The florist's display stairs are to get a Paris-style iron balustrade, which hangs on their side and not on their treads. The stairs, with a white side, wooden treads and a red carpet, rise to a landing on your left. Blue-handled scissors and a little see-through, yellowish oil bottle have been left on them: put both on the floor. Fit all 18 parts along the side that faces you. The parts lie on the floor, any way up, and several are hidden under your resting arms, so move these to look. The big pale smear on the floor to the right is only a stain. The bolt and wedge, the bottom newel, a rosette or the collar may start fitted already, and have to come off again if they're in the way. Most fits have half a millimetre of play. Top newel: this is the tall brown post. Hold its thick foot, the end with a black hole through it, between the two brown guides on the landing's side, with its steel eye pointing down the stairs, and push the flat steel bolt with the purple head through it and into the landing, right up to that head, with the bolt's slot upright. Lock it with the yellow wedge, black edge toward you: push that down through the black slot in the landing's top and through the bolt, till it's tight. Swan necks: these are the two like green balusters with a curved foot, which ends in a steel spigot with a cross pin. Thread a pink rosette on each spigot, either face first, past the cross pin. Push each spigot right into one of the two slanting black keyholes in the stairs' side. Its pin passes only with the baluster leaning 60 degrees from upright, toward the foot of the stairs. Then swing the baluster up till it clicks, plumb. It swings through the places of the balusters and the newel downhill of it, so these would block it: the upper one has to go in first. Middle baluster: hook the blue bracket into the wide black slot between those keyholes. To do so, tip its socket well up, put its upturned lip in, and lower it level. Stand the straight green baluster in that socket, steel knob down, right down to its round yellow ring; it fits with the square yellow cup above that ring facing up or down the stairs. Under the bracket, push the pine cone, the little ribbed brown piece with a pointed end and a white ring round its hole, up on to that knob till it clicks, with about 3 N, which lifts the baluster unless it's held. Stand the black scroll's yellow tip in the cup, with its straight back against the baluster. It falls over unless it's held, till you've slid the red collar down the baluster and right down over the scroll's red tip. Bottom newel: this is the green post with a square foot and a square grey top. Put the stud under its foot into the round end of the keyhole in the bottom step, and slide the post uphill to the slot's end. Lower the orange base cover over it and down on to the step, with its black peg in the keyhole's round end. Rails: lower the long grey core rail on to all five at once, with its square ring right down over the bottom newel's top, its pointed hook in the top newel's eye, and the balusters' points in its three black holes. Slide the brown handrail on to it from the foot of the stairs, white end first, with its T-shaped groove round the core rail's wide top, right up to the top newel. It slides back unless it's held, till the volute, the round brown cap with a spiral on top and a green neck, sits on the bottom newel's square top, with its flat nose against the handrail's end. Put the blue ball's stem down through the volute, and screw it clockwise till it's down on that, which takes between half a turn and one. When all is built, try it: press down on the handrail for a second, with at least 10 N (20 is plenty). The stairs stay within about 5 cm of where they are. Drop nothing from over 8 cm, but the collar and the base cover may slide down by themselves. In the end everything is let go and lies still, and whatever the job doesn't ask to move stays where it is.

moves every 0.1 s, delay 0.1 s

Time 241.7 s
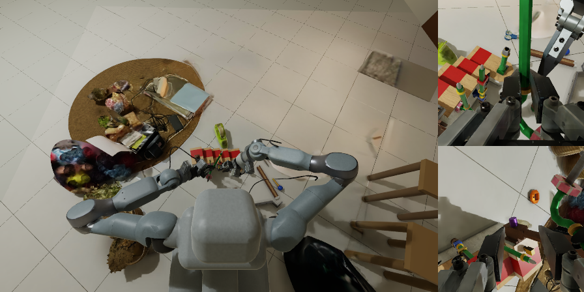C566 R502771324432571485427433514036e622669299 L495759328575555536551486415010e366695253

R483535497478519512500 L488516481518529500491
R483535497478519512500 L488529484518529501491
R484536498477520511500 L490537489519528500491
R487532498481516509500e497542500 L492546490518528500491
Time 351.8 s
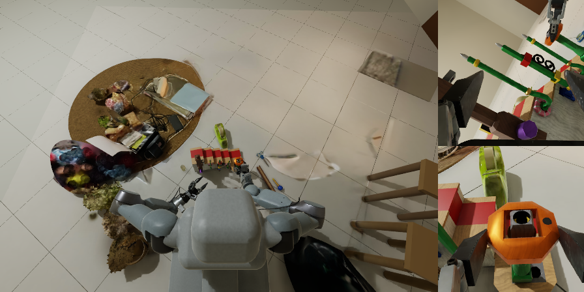C566 R540821362484547587598498519068e622738259 L480801322574490566539586468080e384728272

R500505499
R500503499
hold
hold
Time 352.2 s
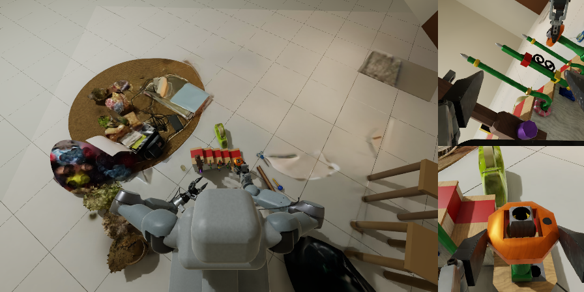C566 R540822362484548586598498519068e621738259 L480801322574490566539586468080e384728272

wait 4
R500503499
R500506499
R500509499
R500509500
R501512500
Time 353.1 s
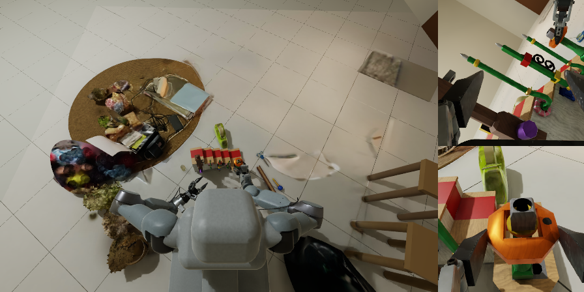C566 R539825361484548587598498519068e620740259 L480801322574490566539586468080e384728272

R501516500
R501519499
R501520500
R502521500
